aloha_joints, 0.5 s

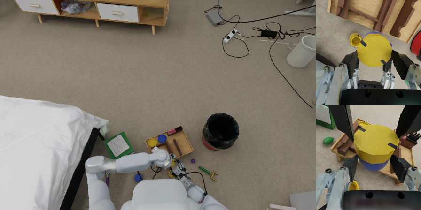R joints -81 48 -6 109 5 -10 14, 352 -100 193, 77 39 -51, 58 -76 29, 60. L joints 5 -69 57 -103 -148 -32 -69, 351 -87 228, 15 -24 -96, 65 -70 28, 62. Camera 46 -5 1562, 50 0 -87, -3 -100 -1
[0.092, -1.202, 0.991, -1.794, -2.577, -0.553, -1.196, 0.61, -1.410, 0.838, -0.106, 1.906, 0.089, -0.171, 0.241, 0.59]

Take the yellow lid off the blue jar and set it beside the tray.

[0.158, -1.209, 0.925, -1.795, -2.537, -0.624, -1.236, 0.21, -1.446, 0.909, -0.110, 1.896, 0.070, -0.173, 0.335, 0.19]
